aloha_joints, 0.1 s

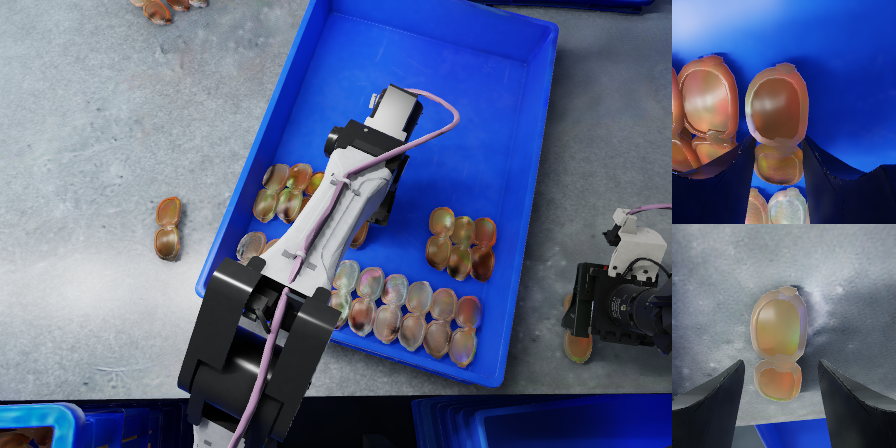R joints -45 103 66 -39 -9 -36, 245 -387 33, 28 -5 -96, -14 -99 1, 55. L joints -26 129 104 -50 -2 -9, 416 -51 29, 24 -8 -97, -29 -96 1, 34. Camera 163 17 706, 33 -4 -94, -1 -100 4
[-0.452, 2.259, 1.812, -0.869, -0.032, -0.152, 0.39, -0.789, 1.796, 1.146, -0.679, -0.164, -0.635, 0.63]

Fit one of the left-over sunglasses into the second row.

[-0.452, 2.261, 1.809, -0.856, -0.029, -0.151, 0.27, -0.795, 1.814, 1.115, -0.664, -0.163, -0.623, 0.64]
